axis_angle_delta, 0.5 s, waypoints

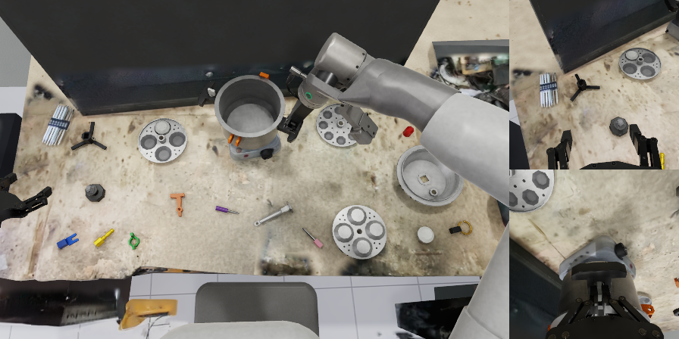R 513 -75 142, 11 24 -97, -91 42 0, 5. L 362 444 170, 76 -28 -58, -35 -94 -2, 72. Camera 146 0 849, 34 0 -94, 0 -100 0

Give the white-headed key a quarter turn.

right position: 0.0 0.0 0.1; rotation: -0.54 0.05 0.84 0.8; gripper: 2.0
